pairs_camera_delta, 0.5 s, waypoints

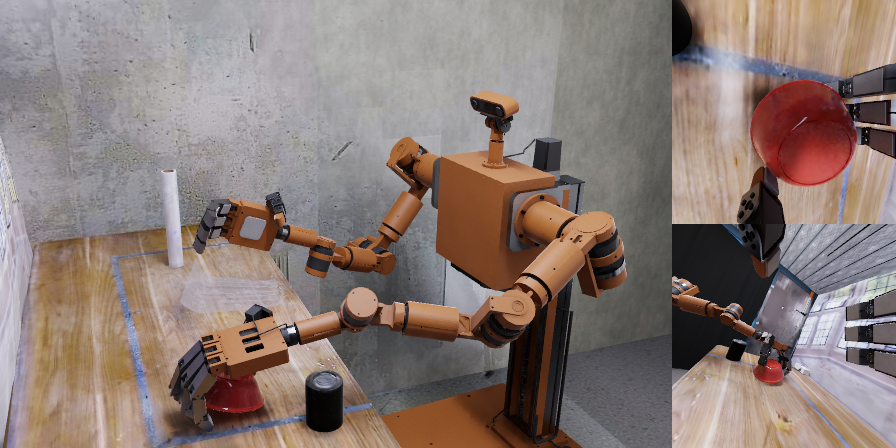R -192 10 1802, 50 32 -81, 76 -61 23, 114, tips -126 -30 148, -225 -161 110, -203 -194 107, -174 -219 95. L -217 345 1552, 12 76 64, -40 63 -67, 88, tips -127 39 144, -198 161 103, -162 181 113, -124 198 113. Base. Camera 899, 0 -94 -34

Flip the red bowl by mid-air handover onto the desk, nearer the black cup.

R: grip=-1 thumb thumb_x=+0 thumb_y=+0 thumb_z=+0 index index_x=+0 index_y=+0 index_z=+0 middle middle_x=+0 middle_y=+0 middle_z=+0 ring ring_x=+0 ring_y=+0 ring_z=+0 | L: position x=-6 y=-16 z=-5 rotation rx=-0.2 ry=+0.2 rz=+0.6 grip=+25 thumb thumb_x=-2 thumb_y=+4 thumb_z=-2 index index_x=-9 index_y=+10 index_z=+9 middle middle_x=-20 middle_y=+20 middle_z=-2 ring ring_x=-29 ring_y=+27 ring_z=-15 | base forward=+0 left=+0 turn_left=+0.0
